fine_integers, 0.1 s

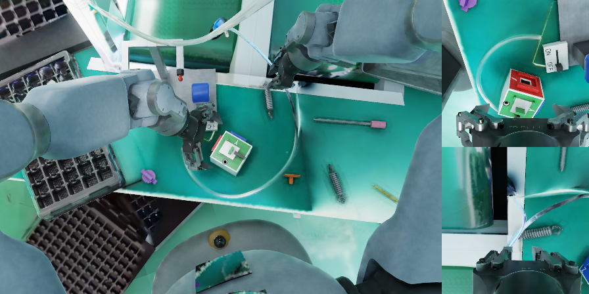R 456 -247 65, 11 24 -96, -90 44 0, 31. L 340 -72 100, -26 -39 -88, 85 -52 -2, 103. Camera 154 -17 1129, 17 -6 -98, -33 -94 0
45581,-24668,6515,-15349,24672,2157,3122,34036,-7228,9963,24869,14002,-6400,10272

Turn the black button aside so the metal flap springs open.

45594,-24640,6527,-15343,24672,2158,3106,34916,-7835,10198,25929,12140,-6836,10320
